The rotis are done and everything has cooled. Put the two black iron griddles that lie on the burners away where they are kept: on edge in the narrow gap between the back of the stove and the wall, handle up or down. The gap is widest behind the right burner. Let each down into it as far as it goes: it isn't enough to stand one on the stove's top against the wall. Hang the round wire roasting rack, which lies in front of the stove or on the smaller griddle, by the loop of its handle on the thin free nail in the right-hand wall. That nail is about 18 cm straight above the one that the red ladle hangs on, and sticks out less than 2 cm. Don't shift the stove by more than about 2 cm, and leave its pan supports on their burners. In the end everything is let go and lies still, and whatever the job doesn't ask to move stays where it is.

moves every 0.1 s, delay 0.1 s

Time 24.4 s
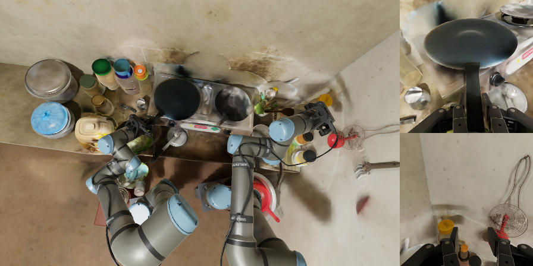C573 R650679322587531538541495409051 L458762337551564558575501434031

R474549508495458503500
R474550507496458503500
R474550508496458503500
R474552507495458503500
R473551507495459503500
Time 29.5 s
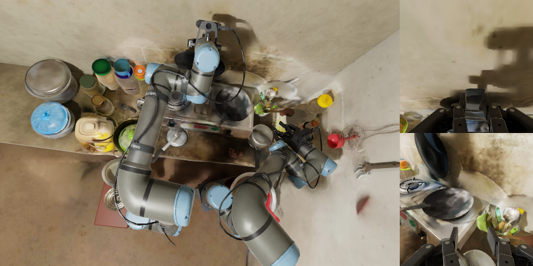C573 R621733330458548577588500547051 L519676402506562578600500492030

L501495500
L501495500
L501495500
L501495500
L500496500
L500497500
hold
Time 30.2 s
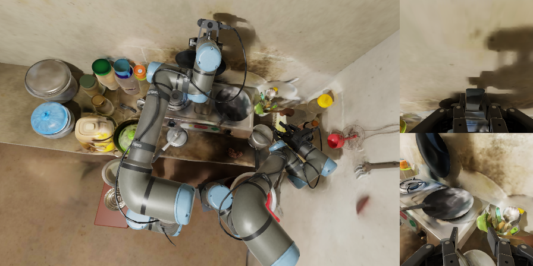C573 R621733330458548577588500547051 L520675403506562578600500492030

hold
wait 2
L501502504499499500490
L501504509498498500490
L502509518497496500490
L502513523496495501490
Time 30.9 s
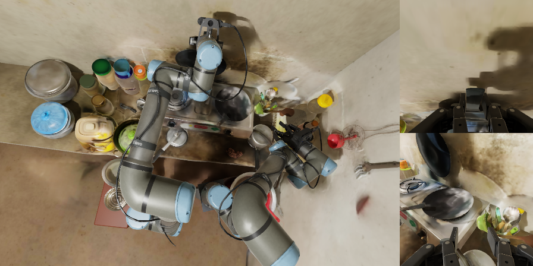C573 R621733330458548577588500547051 L520675405505562578600500494030

L503515525495495501490
L503516523495496501490
L502522514497498500490
L501528507
L500534501
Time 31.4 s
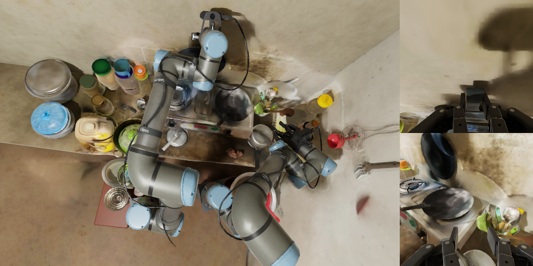C573 R621733330458548577588500547051 L521681413500566575600500499030

L500534501
L500537500498500500490
L500539500
L500541500
L499545501498500500490
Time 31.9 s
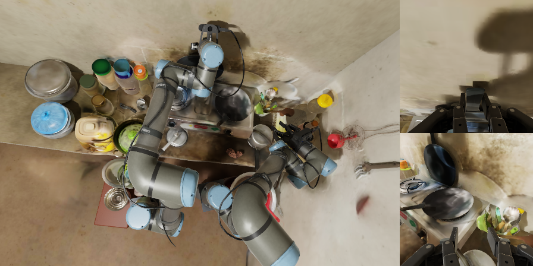C573 R621733330458548577588500547051 L521696413500567574600500499030

L499543501
L499541501
L500535501
L500531501
L500524501
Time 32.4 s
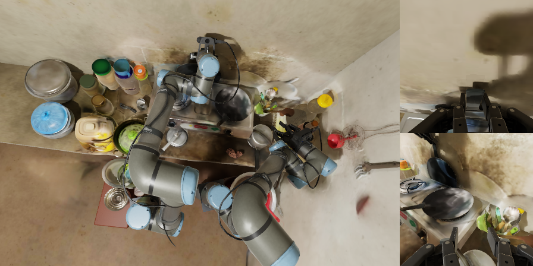C573 R621733330458548577588500547051 L521713414501568573600500499030

L499519500
L499511500
L499507500
L500504501
L500504501
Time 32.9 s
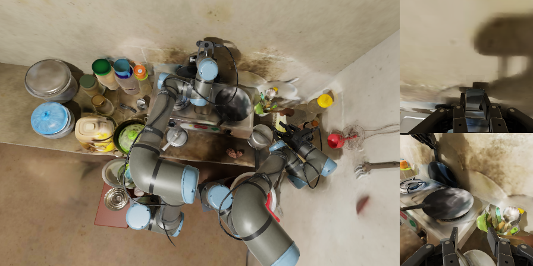C573 R621733330458548577588500547051 L521718414501568573600500499030

L500503500
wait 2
L500501500
L500502500
L500503500
L500504500
L500504500
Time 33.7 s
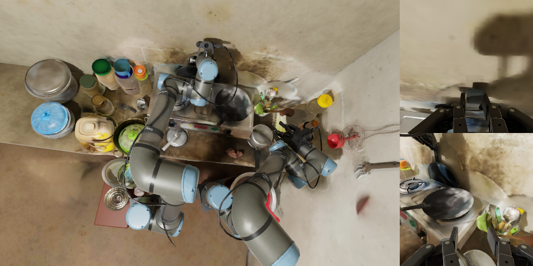C573 R621733330458548577588500547051 L521719414500569573600500499030

L500504500
L500504500
L500504500
L500504500
L500504501
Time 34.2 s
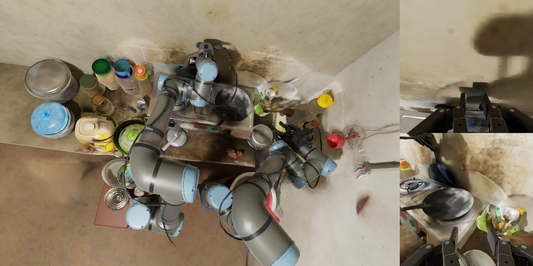C573 R621733330458548577588500547051 L521720414501569573600500499030

L500504501
L500505500
L500506500
L500507500
L500508499
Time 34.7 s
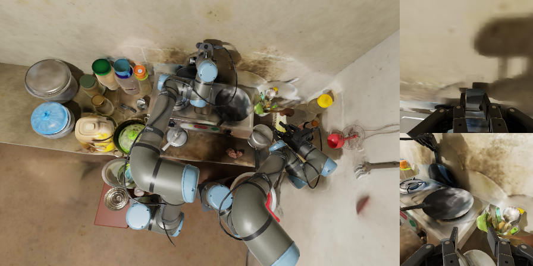C573 R621733330458548577588500547051 L521720414501568573600500499030

L500509499
L500500500500500500490
hold
hold
hold
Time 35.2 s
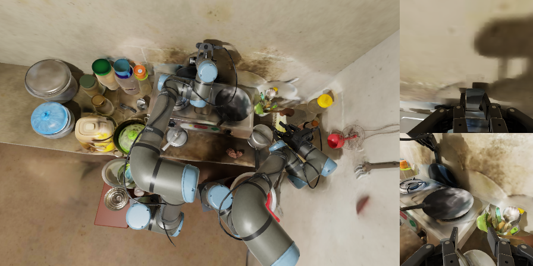C573 R621733330458548577588500547051 L521720414501568574600500499030

hold
L500501500500500500517
L500501500500500500517
L500501500500500500517
L500501500500500500512
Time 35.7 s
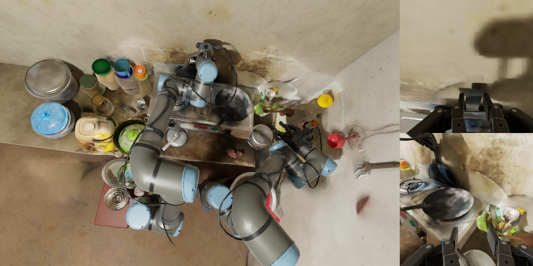C573 R621733330458548577588500547051 L521720414501567574600500499040

hold
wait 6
L500495493
L500489487
L501481473500501500500
L503478465500503500500
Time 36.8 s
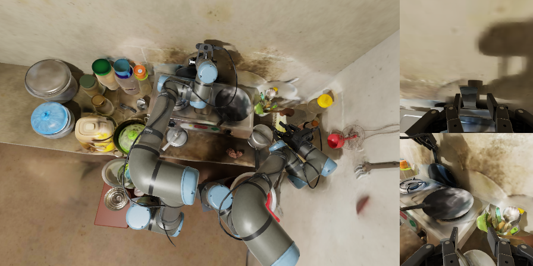C573 R621733330458548577588500547051 L521718411501568574600500499047

L510494451501509500500
L516510445501514500500
L521526438501518500500
L521527438501518499500
L522530437502519499500
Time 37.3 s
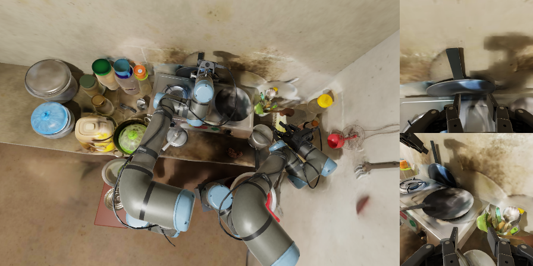C573 R621733330458548577588500547051 L526721389513567573598500482047

L522530437502519499500
L522530437502519500500
L522530437501519500500
L522530437501519500504
L522530437501520500500
